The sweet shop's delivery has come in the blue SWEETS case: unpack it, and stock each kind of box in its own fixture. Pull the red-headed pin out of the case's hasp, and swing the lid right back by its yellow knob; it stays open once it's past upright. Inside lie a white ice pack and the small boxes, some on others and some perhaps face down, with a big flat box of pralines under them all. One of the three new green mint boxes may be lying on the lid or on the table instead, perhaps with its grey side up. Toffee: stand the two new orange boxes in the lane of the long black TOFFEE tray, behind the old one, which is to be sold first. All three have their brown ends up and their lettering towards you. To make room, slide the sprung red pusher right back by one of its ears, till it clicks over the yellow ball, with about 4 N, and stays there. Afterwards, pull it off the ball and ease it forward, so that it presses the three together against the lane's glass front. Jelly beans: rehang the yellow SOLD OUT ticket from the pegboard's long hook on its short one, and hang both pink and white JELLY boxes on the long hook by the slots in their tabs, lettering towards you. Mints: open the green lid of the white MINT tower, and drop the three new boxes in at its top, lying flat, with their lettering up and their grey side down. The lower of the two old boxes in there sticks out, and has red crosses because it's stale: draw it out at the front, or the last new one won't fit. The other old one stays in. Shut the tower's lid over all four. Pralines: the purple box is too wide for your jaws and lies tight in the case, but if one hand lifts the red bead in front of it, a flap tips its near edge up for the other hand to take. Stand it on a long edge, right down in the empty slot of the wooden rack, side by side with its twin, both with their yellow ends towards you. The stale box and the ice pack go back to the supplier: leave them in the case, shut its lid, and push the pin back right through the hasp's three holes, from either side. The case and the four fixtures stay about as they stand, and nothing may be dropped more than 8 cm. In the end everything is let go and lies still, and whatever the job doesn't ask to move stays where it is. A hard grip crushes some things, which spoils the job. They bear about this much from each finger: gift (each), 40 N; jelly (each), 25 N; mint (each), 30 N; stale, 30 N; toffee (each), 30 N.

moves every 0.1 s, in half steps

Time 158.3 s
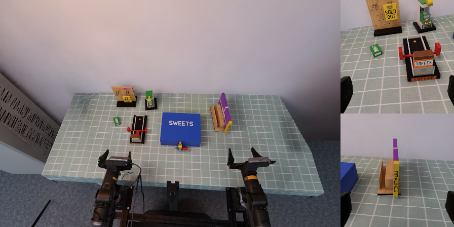C559 R577721333497523597600496504098 L432729334503537593599511492099

R493500503499496497495 L501488506497500501495
R489500505498492496495 L503476509496500499495
R477498509495486489492 L506452526491500499492
R469498513495480487492 L509430540489500498492
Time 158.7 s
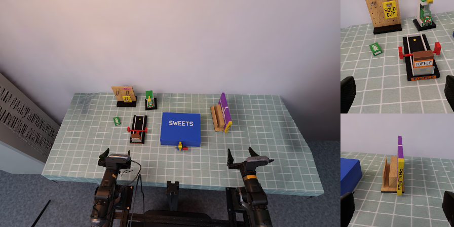C559 R575723334493526596599495509090 L432726336503542591599511492090

R472492512496482485492 L508432542493500495492
R470488516499480484492 L508436552493498495492
R466486518500478483492 L510440560492498494492
R462486520499476480492 L509438569490498493492
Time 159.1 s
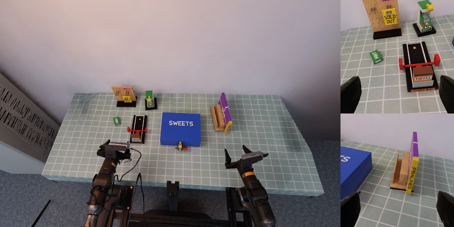C559 R570724336484531594597488521078 L434716344503548587599510491079

R473486515501482484492 L507452551495498494492
R471488514501482484492 L505460557496498495492
R468490515501480484492 L504464568495500494492
R461492517501476481492 L504460583493498495492
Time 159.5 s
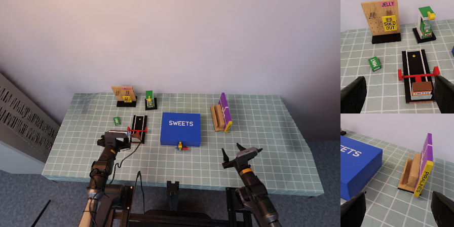C559 R565724337476534591593482531066 L434710353503553585599507492067

R471490514503482485492 L503466563498500496494
R468490515501482484492 L502474567498498496500
R465494515502480482492 L500484575495498497500
R459496518502476480492 L498484591493498495500
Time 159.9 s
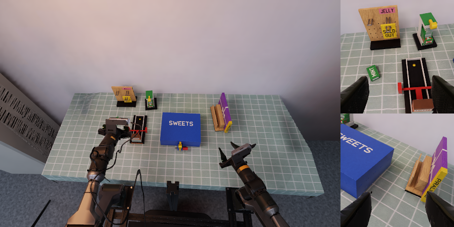C559 R560725339470538587588475541054 L435708364504557582600506492064

R468494515503482485492 L498486567
R467494513503482485492 L497492568498498496500
R462498513502480482492 L497500575495496497500
R455502515504476481492 L494500590495496497500
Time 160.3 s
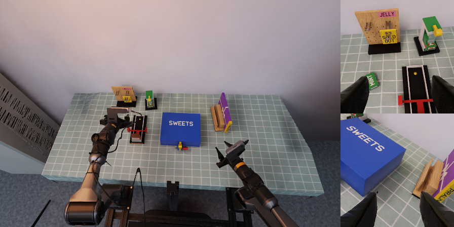C559 R555726340464542583580469551042 L435708375504562579600504492064

R465498512506482485492 L494502569498496496500
R465498512506482485492 L492506568498496496500
R460500512506482485492 L491514574498496496500
R455502513504478483494 L489518587495496497500
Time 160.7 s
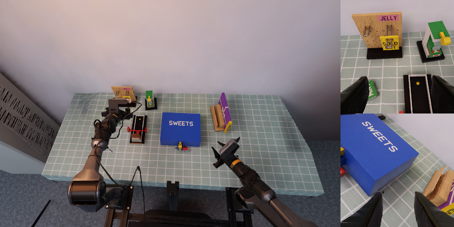C559 R550728341459545579572462558032 L434711385504564576600502494064

R468498512506486487500 L492512565
R468502512506486487500 L490518564498496496500
R463508511506482485500 L490526568498496496500
R456512511505480482500 L486534580496496495500
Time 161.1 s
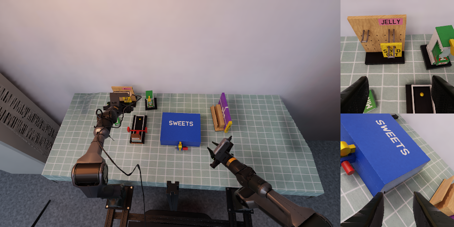C559 R543730341455549574560456566029 L432716397504568573600500495064

R466504511505484486500 L490522561
R463508508506482485500 L488526560499496497500
R457516507505480482500 L486532563498496499500
R457518507505480482500 L485532560
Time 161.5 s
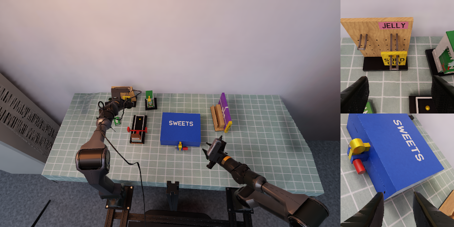C559 R538733341452553570550451571029 L431721405504570571600499496064

R452524506507476478500 L488526550499496497500
R446530504510472475500 L489520541
R444536500511470474500 L491508530
R450532499513472475500 L494500520
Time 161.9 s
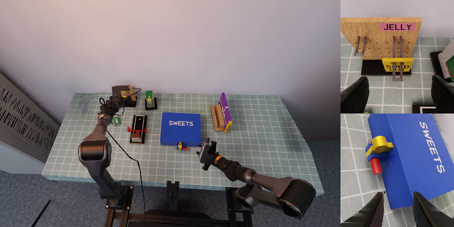C559 R530741340449559563528443577029 L430727411504572570600498497064

R460528499509478480500 L497496512
R473514504508486488500 L496492509
R476512503506490492500 L496494509
R477512501506490492500 L496494509
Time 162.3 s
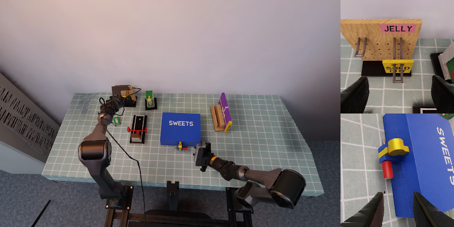C559 R526745339449562559516439578029 L430726411504571570600498497064

R477512501506488492500 L497494508
R481510504506490492500 L498496506
R482508502507492493500
R483504503506492495500
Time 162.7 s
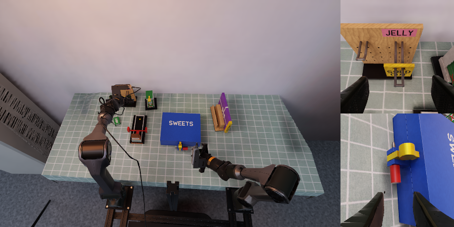C559 R523747338449564558509437577029 L429726412503570571600498497064

R485504504506494495500
R485506504505494496500
R487506505505494496500
R489502505
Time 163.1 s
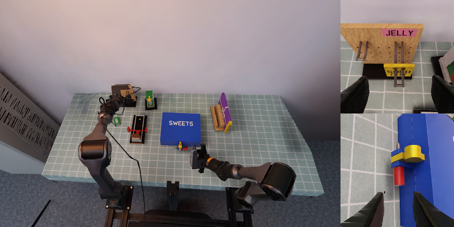C559 R522749338449564557505436577029 L429726412503570571600498497064

R491498506
R492496504
R494496505
R494496505
R494496505
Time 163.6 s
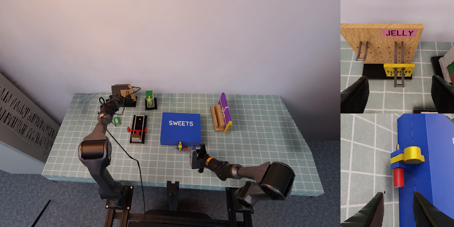C559 R521748339449564557505435576029 L429726412503570571600498497064

R496498502
hold
hold
hold
R497506505 L501506503497500501500
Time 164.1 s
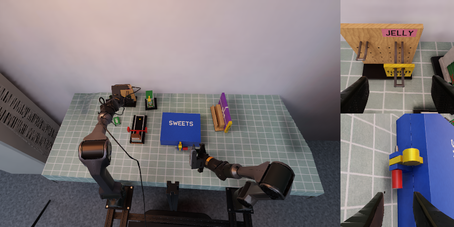C559 R521748339448564557504435576029 L429726413503570571600498497064

R492512512 L502510508
R483524522 L502526521
R476532532 L504538529
R473540540 L501548537
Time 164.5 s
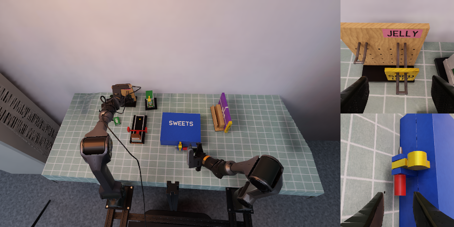C559 R518753342448564557502435576029 L429730416503571570600498498064

R471542543 L503550541
R477534537 L506542533
R484526530 L506534526
R491516520 L509522516
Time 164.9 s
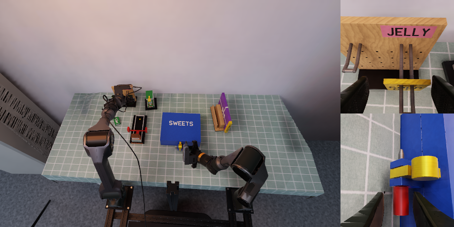C559 R514759347448564557502434576029 L428738421502572570600498499064

R497510515 L509512511
R499504509 L509504504
R501502506 L511500502
R502500504 L511498502
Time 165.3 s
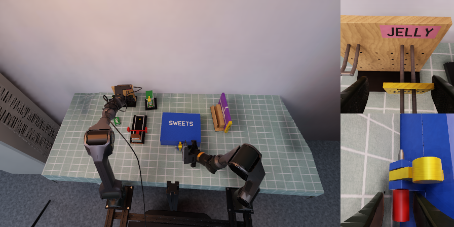C559 R513760348448564557502434575029 L428739422502571570600498499064

R503498502 L510498500
R503498502 L510500500503500499495
R503498502 L509500501503500499495
R503498502 L506500499500500500492
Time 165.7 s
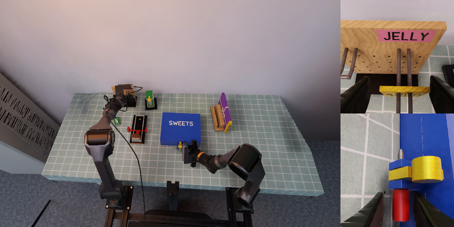C559 R513760348448564557503435576029 L429738423502570571600498499058

L503504495498500499492
L501504496498500499492
L501504496497502501492
L499502497499500502492
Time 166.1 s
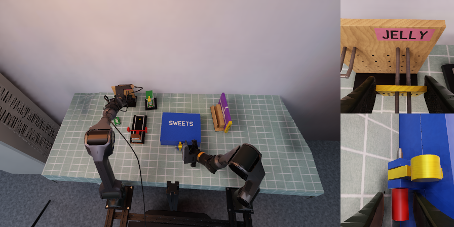C559 R513760349448564557503435576029 L429739422502570571600498499047

L501500498500500500492
L499500497498500499494
L499500497500500500495
L498500499500500500495
R500500500500500500495 L498502499500500500506
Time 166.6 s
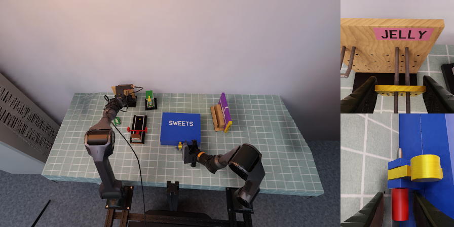C559 R513760349448564557503435576029 L429739422502570571600498499045

R500500500500500500495
R500500500500500500492
R500500500500500500492
R500500500500500500492
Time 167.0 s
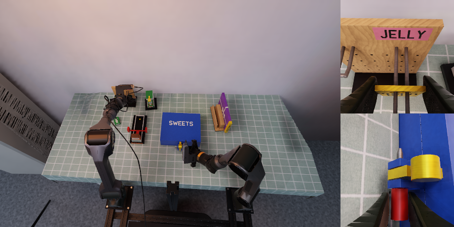C559 R513760349448564557503435576019 L429739422503570571600498498045

R500500500500500500492
R500500500498500499494
R501502498498500499495
R501502498498500499495
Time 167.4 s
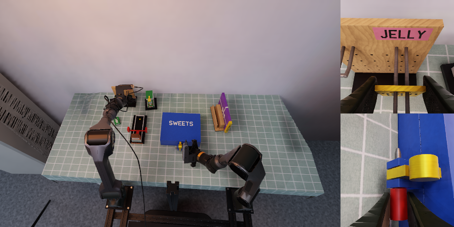C559 R514760349448564557504435576016 L429739422503570571600498498045

R500502500500500500506 L500498500
L499498497
R503502499 L498496492
R508502498 L499494484
R517502500 L497494476
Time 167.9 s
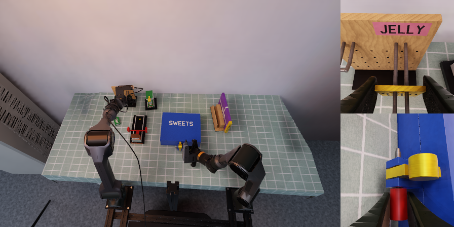C559 R514760349448564557504435576016 L430739420503571571600498498045

R526502498 L496492471
R535502495 L495490465
R543502493 L494490462
R548502494 L496492463
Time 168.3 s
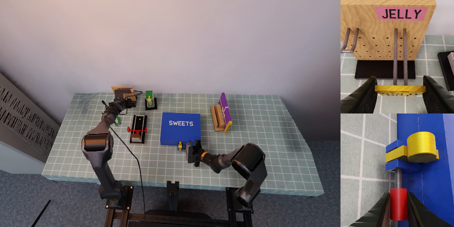C559 R519760349448564557504435576016 L429738414503571571600498498045

R542502495 L497496466
R535502495 L496492478
R529502496 L493486488
R525502495 L493484495
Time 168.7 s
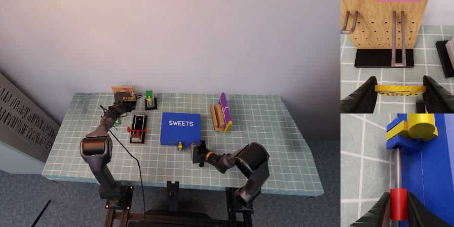C559 R525760349449564557504435576016 L430739409504572570600498497045

R521498495 L494484498
R518496495 L494486498
R511496498 L494486501
R511496498502498501500 L495488504
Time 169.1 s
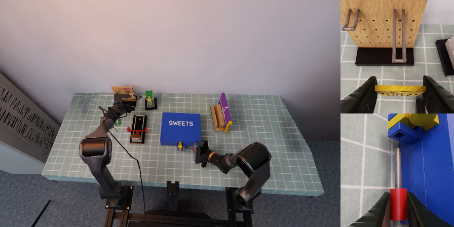C559 R528761348449565557504436576016 L429739408504571570600498497045

R514496497 L494488505
R509496497 L494488505
R505496496 L497488505
R501496496 L497488505
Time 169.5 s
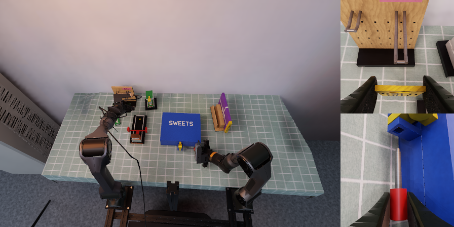C559 R529760348449565557503435576016 L429738408503571570600498498045

R501496496 L498492503
R501498496 L498494503
L499496502
L501496503
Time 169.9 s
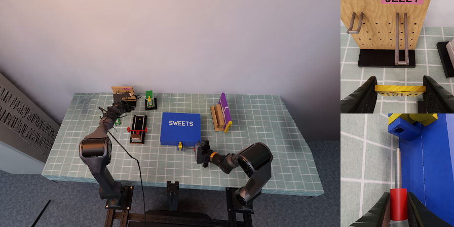C559 R529760348449564557503435576016 L429737408503571571600498498045

L501496503
hold
hold
hold
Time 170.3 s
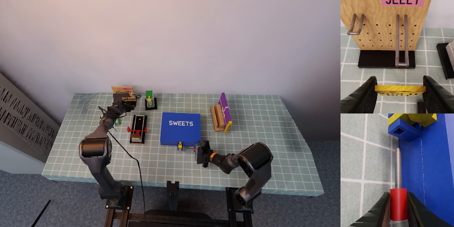C559 R529760348448564557503435576016 L429737409503570571600498498045

hold
R495494489498500496500 L495492494
R491490477496500495500 L489484485
R477486455485498490500 L469480488499500502500
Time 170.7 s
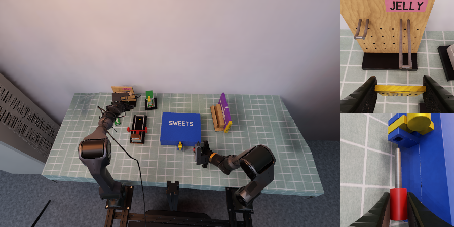C559 R527758346448564556502435576016 L427734408502569572600499499045

R467488441476500486500 L452484492
R450492442464502485500 L443502512
R435494450459504486500 L441510533496500499500
R446498465467504492500 L460516531
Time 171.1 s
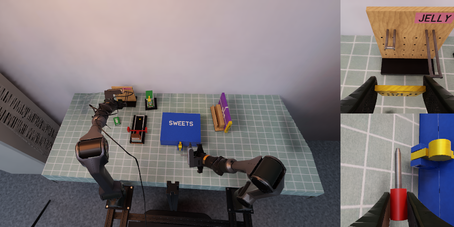C559 R520756337453576545499449586016 L417732412500569573600500500045

R440502474466504493500 L477526530
R430504479463506494500 L487528533496504499500
R435504485467506495500 L494526527496504499500
R433510485463506497500 L499522526496504499500
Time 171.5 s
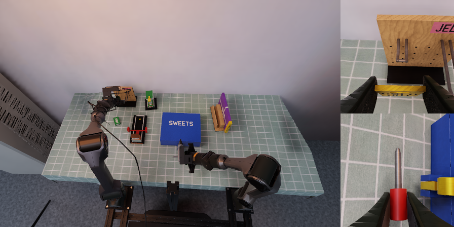C559 R510755335455583534499461592016 L414734417500569572600500501045

R427514486461508497500 L505520525496504499500
R427512489465506498500 L509520523497504498500
R422512490464504500500 L508520517495502497500
R417514489464502500500 L510520514495502497500
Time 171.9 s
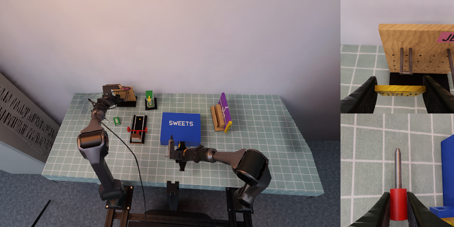C559 R498757335457588520504480598016 L413735421499569573600500501045

R422514490466502501500 L510518510495502497500
R429522490469502503500 L514516505494504498500
R435530492472500502500 L514516500495504497500
R454536490479498502500 L516516499495504497500
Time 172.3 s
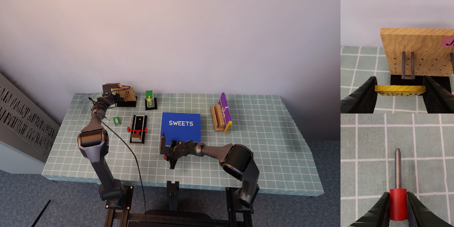C559 R487760336456589508508495600016 L412735422499569572600500501045

R471538490487496501500 L514516497497504498500
R485530490493496500500 L514516497495504497500
R488520492 L514514497
R489508498 L509510497
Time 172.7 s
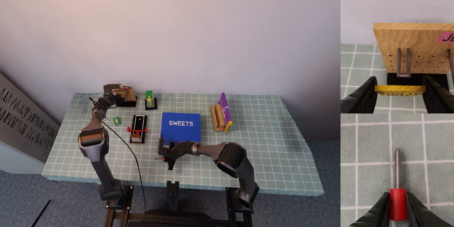C559 R486765335456590504507499600016 L414736422501570571600499500045

R489502498 L504504501
R489502498499498502515
R489502498499498502515
R489502498499498502509
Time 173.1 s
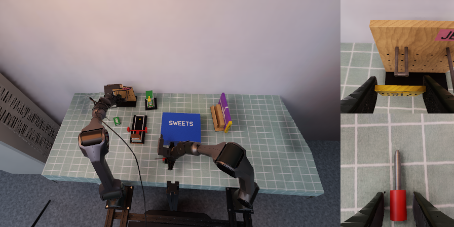C559 R485765335456590504507499600029 L414737422501571571600499499045

R492502497
R495500497
R498500496
hold
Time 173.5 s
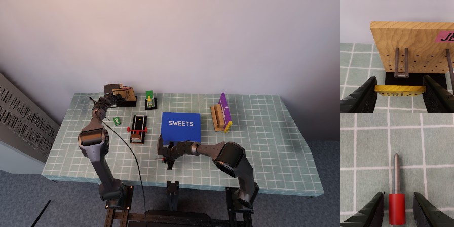C559 R485765335455589504507499600029 L414737422501570571600499499045

hold
R502494497
R505486496
R509472497
R511460498
R511456498
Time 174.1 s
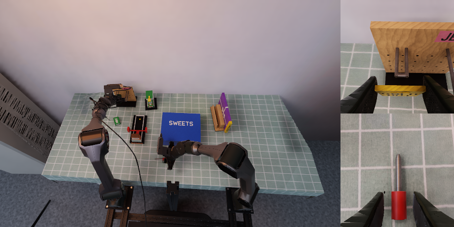C559 R485762334455589504506499600029 L414737422501570571600499499045

R511460498
R512468501
R511472502
R509472504
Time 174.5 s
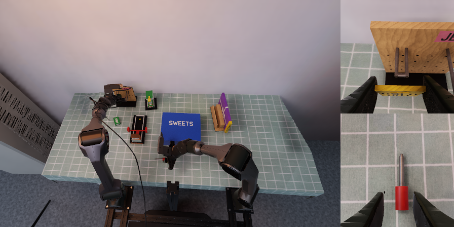C559 R486758333456590503506500600029 L414737422501570571600499499045

R509472504
R509472504
R508474506
R507480505
